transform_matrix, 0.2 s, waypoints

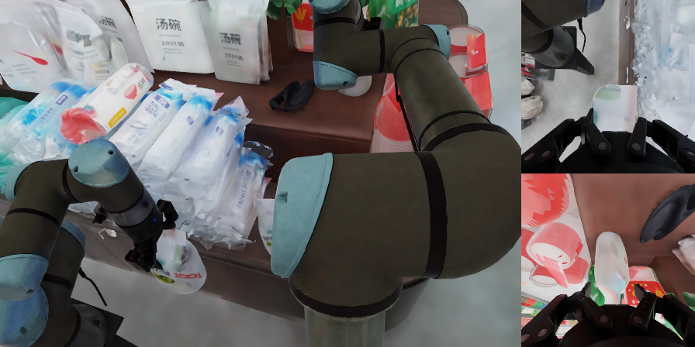R 798 -94 457, 71 0 -71, 0 100 0, 88. L 214 188 288, 0 1 -100, 100 0 0, 71. Camera -16 -232 980, 54 32 -78, 33 -93 -16
right matrix: -0.708 0.003 0.706 0.798 0.001 1.000 -0.003 -0.094 -0.706 -0.002 -0.708 0.457; gripper: 0.088
left matrix: -0.001 1.000 0.001 0.214 1.000 0.001 0.005 0.188 0.005 0.001 -1.000 0.288; gripper: 0.071

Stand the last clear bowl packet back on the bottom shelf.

right matrix: -0.708 0.000 0.706 0.818 -0.002 1.000 -0.002 -0.094 -0.706 -0.003 -0.708 0.438
left gripper: 0.035
